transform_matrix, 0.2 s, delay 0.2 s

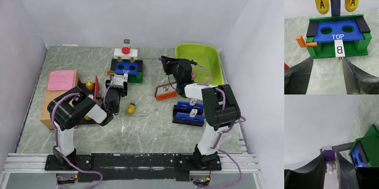R 500 -149 179, 96 20 -21, -22 1 -98, 16. L 397 90 107, 99 -10 -4, -10 -99 -6, 55. Camera -178 0 946, 51 -3 -86, -1 -100 4
right matrix: 0.190 -0.221 0.957 0.500 -0.980 0.010 0.197 -0.149 -0.053 -0.975 -0.214 0.179; gripper: 0.016
left matrix: 0.031 -0.099 0.995 0.397 -0.059 -0.994 -0.097 0.090 0.998 -0.055 -0.037 0.107; gripper: 0.055

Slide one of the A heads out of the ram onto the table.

right matrix: 0.190 -0.222 0.956 0.500 -0.980 0.008 0.196 -0.149 -0.052 -0.975 -0.216 0.179; gripper: 0.009
left matrix: -0.090 -0.066 0.994 0.452 -0.001 -0.998 -0.067 0.093 0.996 -0.007 0.090 0.136
